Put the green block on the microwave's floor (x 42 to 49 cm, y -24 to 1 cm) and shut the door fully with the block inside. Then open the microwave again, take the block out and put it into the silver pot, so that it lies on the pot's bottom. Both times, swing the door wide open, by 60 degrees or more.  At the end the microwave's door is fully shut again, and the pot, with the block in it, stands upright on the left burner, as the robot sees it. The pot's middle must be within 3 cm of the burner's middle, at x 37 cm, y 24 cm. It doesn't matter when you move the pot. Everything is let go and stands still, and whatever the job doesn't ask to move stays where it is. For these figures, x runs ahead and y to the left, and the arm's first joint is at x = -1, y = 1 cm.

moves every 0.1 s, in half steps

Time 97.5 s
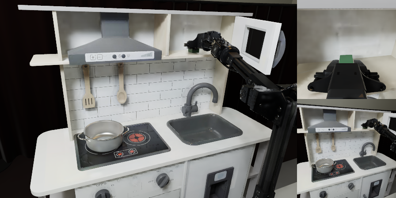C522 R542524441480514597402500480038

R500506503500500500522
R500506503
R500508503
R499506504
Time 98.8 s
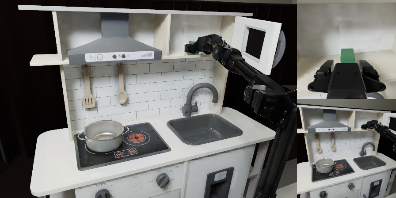C522 R542526436479516596402499479050

R516476382504490511500
R516488362504484521500
R517502360508482523500
R514512365513482522500
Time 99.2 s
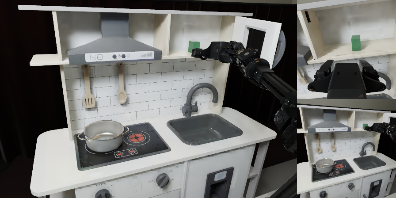C522 R543528412463511592407486465050

R518534383518482516500
R522550401523482510500
R538566439520482500494
R550574467522482491494
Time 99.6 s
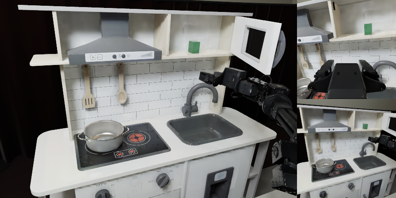C522 R545540394445497583417492444047

R572568487519484494492
R585564494514482498495
R607544488515484506500
R620530477515482516500
